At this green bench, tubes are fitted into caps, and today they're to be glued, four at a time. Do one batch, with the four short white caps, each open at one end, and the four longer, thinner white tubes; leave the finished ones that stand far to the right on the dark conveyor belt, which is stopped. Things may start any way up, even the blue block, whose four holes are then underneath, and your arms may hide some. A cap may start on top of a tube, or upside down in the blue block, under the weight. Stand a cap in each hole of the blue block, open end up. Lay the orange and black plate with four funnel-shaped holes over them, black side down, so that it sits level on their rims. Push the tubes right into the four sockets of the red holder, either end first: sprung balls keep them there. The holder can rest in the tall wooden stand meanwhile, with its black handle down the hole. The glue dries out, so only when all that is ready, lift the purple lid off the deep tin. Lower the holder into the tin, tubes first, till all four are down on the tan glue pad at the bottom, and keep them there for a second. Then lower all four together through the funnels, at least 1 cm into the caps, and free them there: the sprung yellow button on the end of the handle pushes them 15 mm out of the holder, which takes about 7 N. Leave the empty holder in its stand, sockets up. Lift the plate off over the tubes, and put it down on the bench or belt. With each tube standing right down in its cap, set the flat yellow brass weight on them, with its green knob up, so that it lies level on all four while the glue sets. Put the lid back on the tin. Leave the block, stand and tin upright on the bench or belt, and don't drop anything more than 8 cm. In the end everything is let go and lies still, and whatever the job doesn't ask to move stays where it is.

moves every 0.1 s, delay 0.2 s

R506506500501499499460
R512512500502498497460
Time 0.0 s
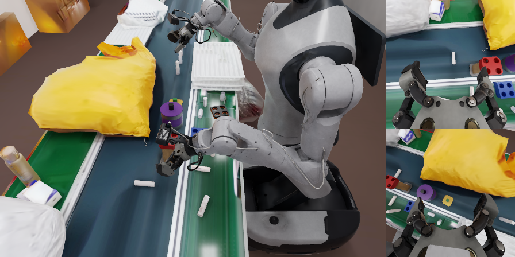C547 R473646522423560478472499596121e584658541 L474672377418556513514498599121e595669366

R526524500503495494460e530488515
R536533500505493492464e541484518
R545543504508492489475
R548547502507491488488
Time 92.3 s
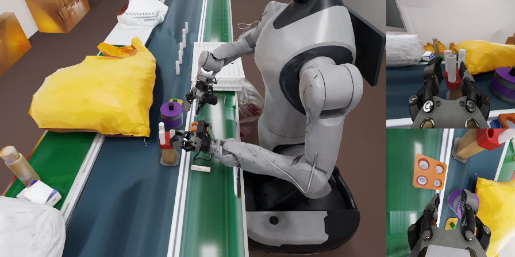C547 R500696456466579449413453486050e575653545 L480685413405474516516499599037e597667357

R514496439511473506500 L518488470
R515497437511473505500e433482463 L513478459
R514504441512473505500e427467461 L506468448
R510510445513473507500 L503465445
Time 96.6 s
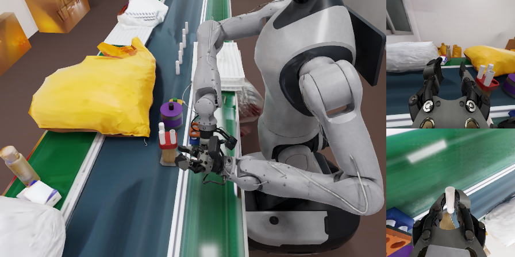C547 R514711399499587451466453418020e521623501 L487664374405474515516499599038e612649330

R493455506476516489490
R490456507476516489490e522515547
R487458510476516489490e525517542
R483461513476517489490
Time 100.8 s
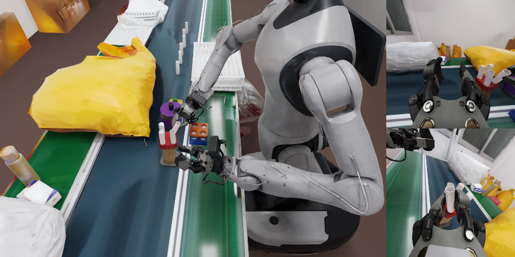C547 R484678419456499410417463541020e547645537 L487664374405474515516499599038e612649330

R494501502495500489490
R494500502495500489490
R494501502495500489490
R494502502496500489490
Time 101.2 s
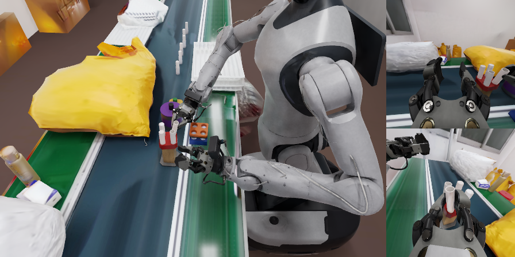C547 R482678420457499410412479542020e548645537 L487664374405474515516499599038e612649330

R494503502496500490490
R495505502497500492490
R496507502498500494490
R498508501499500497490
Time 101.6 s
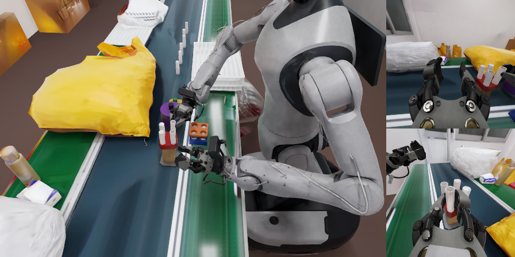C547 R479678421457500410410495543020e548646536 L487664374405474515516499599038e612649330

R499509501
R499508500
R500507500
R501505500
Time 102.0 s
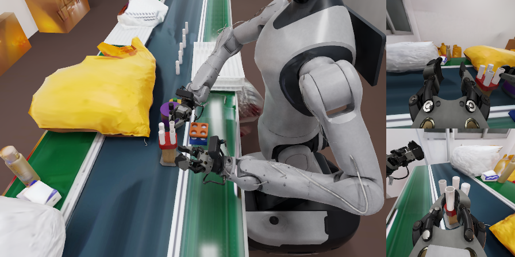C547 R478680422457500410410500543020e548647535 L487664374405474515516499599038e612649330

R501504500
R501503500
R501503500
R501503500
R501503500
R501503500
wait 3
R501501500500500500520 L500492503500500499540
R500501500500500500520 L499484506500499498540
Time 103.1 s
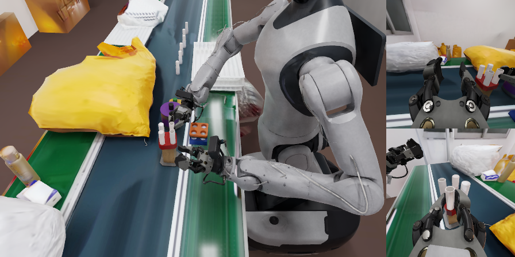C547 R478681422457500410410499543020e548647535 L487664374405474515516499599038e612649330

R502501503500500500517 L498468513500498498540
R503497506 L497456519500497498540
R505495515 L496450531501497498531
R507493522 L495451540501497497517
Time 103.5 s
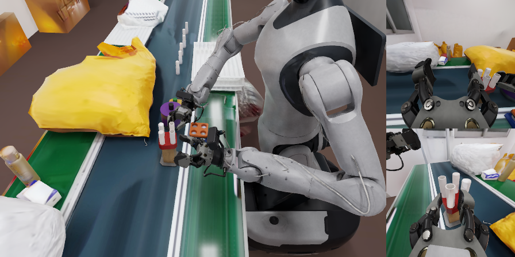C547 R479683423457500410410499543038e548647536 L487656378403477513513500599088e612648329

R506487533 L493466549502497497505
R505481540 L492480555502497498500e472538541
R501476542 L492509553502498497500e484537553
R497472540 L492528546502497496500
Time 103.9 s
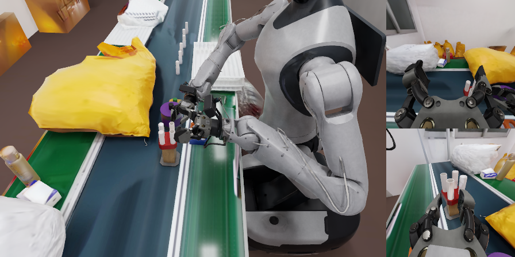C547 R482680432458501409409500542039e552643543 L485641393402483507507500600111e605654334

R497476529 L493551535501496494500
R496482520 L495556528501496496500e509514547
R498488509e507498506 L497564520500496495500e515510546
R498491503e505501502 L498568514501495494500
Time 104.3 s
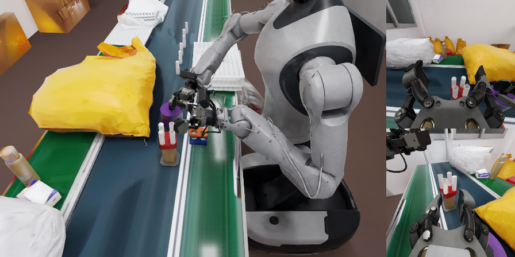C547 R483674446457501410410500543039e558636552 L482653410401487502502499600112e601665352

R499495500 L498569510501495494500
R500496499 L498569509500496494500
R499496500 L498563507500496495500e500502537
R499496500e500500500 L498536504500497497500e499501522
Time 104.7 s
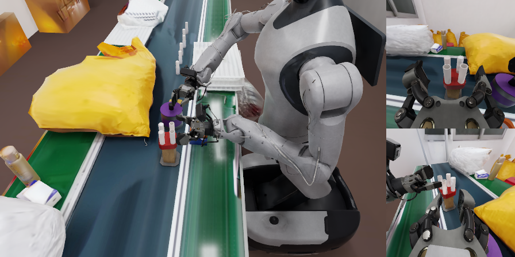C547 R482672447457501410410500543039e559636553 L481680416400493496496498600112e604668367

R499496500 L499535503501497496500
R499495499e500499500 L499522503e492501507
R499495499e500499500 L499512502e493501499
R499495500 L498507502500499500500
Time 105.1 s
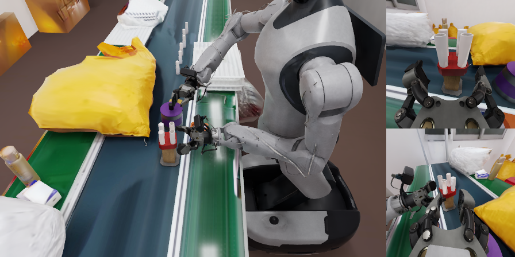C547 R482672447457501410410500543039e559636553 L481696418400498492492498600112e603669376

R499495500e500500500 L499508502e494501501
R499495500 L499514502
R499495499 L498507502
R499496499 L499505501
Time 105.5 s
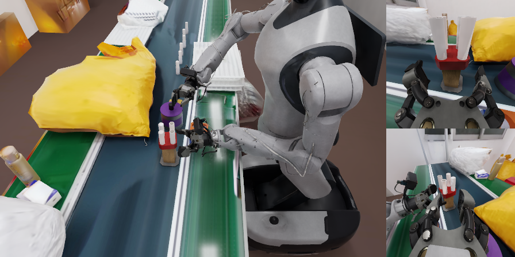C547 R482672447457501410410500543039e559636553 L481700418400498491491499600112e601669376

R499495499
R499495499
R499495500
R499495500
R499495499
R499495499
R499495499
R499495499
R499495499
R500497500
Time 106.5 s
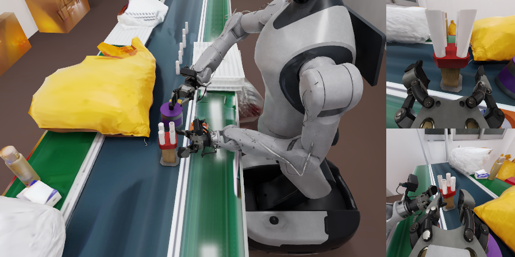C547 R482672447457501410410500543039e559636553 L481702419400499491491498600112e600669377

R500498500
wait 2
L495500500
L489500499
L481499498
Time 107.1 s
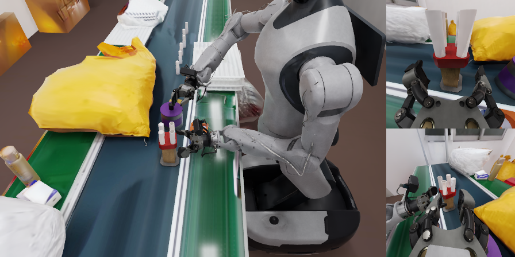C547 R482671447457500410410500543039e559636553 L480702419400499491491498600112e599669377

L476499498
L479498498e488500510
L486499499e494500509
L494501498499499499460
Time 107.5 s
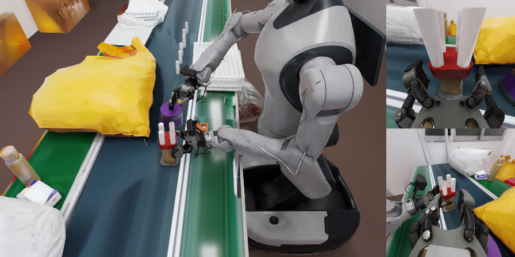C547 R482671447457500410410499543039e559636553 L473701418400498492492498600112e594670378

L498501499499500500460
L500499500500500500460
L500499500500500500460
L500499500500500500460
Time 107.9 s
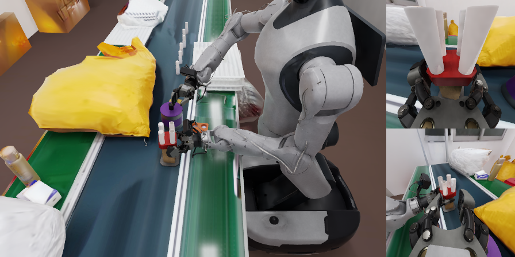C547 R482671447457500410410499543039e559636553 L471702418400499491491499600097e593670380

L500500500500500500460
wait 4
R500499505501499503507 L500495500
R501499510501499507507 L500491500
R502499523501499515505 L501481500
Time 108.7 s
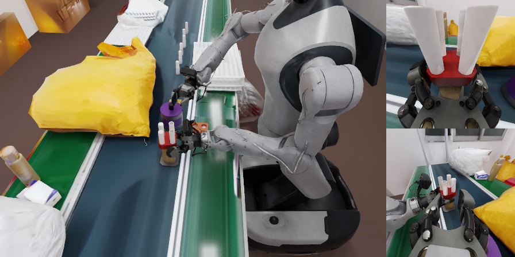C547 R482671447457500410410499543040e560636553 L470702418400500491491498600097e593670380

R503499531502498521500 L501474500
R507500535504498525500 L501467501
R511497533504497527500 L501465501e511499499
R516495517503497528500 L501462501e512499502
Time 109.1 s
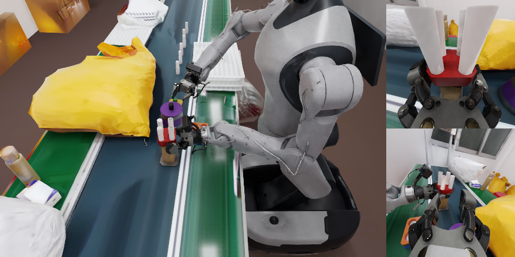C547 R484668456462490408412475539045e561634555 L470694418400500491491498600097e594670378

R518493503503497528500 L501460499
R518493482502496528500 L502454501
R514494469502496528500 L503449504
R511495462502495525500 L505451508503503498490e508499506
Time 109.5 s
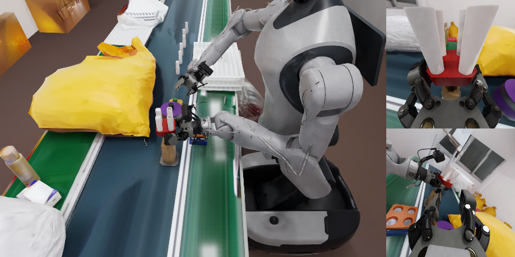C547 R491665461472481406429438534046e562634555 L470680418400501491491498600097e597669378

R507496464502496523500e488518482 L507453510506505494490e508499510
R503497474501498517500e492515485 L508464508512506488490
R501498482500499511500 L508472510516509484490
R500501491500499505500 L508480511516512480490
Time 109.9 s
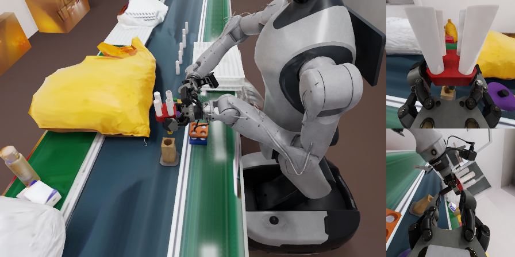C547 R496663448485477404454416527046e558639550 L472663421401509497496493600097e599669379

R499500497 L507482510514513479490
L506485509511513478490
L505488510508514478490
L505492510505514477490
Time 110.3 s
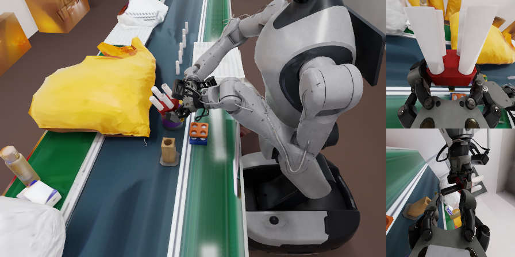C547 R496664445488476404459413527046e557641548 L477657427411540519508472596096e593669382

L505494510503513475490e413487444
L503497510501512474490e382454377
L501503500494513474490e389425380
L501510496493511471490e415418425
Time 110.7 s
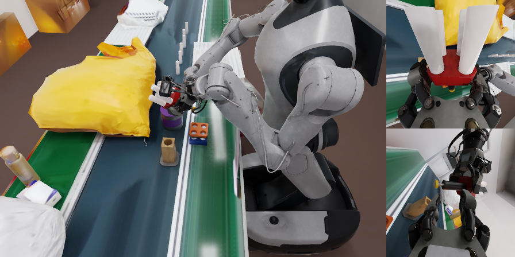C547 R496664445488476404459413527046e557641548 L482655434437566542514457589096e569665376

L500512495493509469490e437425462
L498512497495505469490e454441487
L497512499497502471490
L500515501501500470490
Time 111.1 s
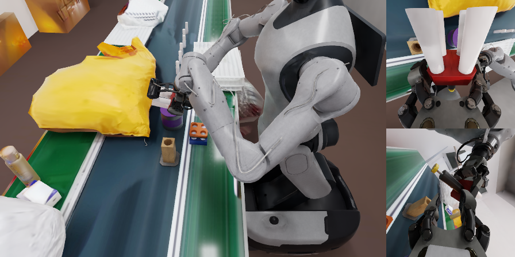C547 R496664445488476404460413527046e557641548 L485659436478586545511456589095e538640349

L501516503503499470490
L500516502502497472490
L500515502501497474490
L500511501501498481490
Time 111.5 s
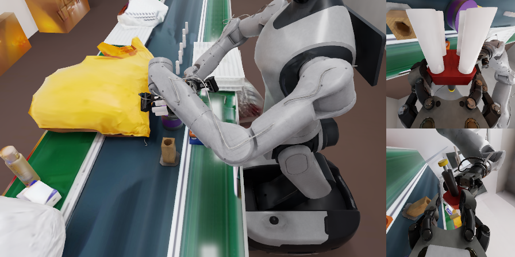C547 R496664445488476404460413527046e557641548 L485665437517587547492454588095e528627352

L498508499500498488490
L499503499500499494490
hold
hold
